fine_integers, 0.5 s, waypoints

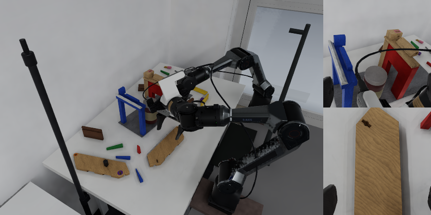R 287 172 84, 7 52 -85, 99 -13 0, 88. L 307 201 293, 75 -59 -28, -56 -80 21, 88. Camera -27 787 775, 38 -68 -63, -87 -49 0
28652,17185,8443,-20513,-17923,-5794,8765,30738,20053,29270,21182,-4813,14655,8800

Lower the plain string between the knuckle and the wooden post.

28445,17381,7370,-20549,-18001,-5713,8800,30740,20054,29272,21181,-4813,14656,8800
